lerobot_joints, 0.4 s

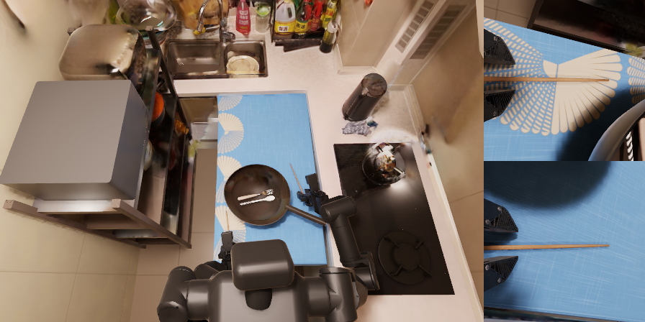R joints -4 -31 3 -116 -37 80 -3, 453 -273 25, 47 15 -87, 29 -96 0, 32. L joints 43 6 -21 -146 38 62 57, 190 104 25, 45 6 -89, 13 -99 0, 34. Camera 49 36 1350, 40 1 -92, 0 -100 -1
{"right_j1.pos": -4.5, "right_j2.pos": -30.6, "right_j3.pos": 3.4, "right_j4.pos": -115.6, "right_j5.pos": -36.9, "right_j6.pos": 80.2, "right_j7.pos": -3.2, "right_grip.pos": 30, "left_j1.pos": 43.2, "left_j2.pos": 6.1, "left_j3.pos": -21.0, "left_j4.pos": -146.2, "left_j5.pos": 37.7, "left_j6.pos": 62.1, "left_j7.pos": 56.9, "left_grip.pos": 31}

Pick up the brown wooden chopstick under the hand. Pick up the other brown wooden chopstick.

{"right_j1.pos": -4.2, "right_j2.pos": -31.5, "right_j3.pos": 4.7, "right_j4.pos": -114.3, "right_j5.pos": -36.5, "right_j6.pos": 78.8, "right_j7.pos": -2.5, "right_grip.pos": 23, "left_j1.pos": 41.1, "left_j2.pos": 10.1, "left_j3.pos": -22.3, "left_j4.pos": -142.8, "left_j5.pos": 43.2, "left_j6.pos": 57.7, "left_j7.pos": 60.9, "left_grip.pos": 23}
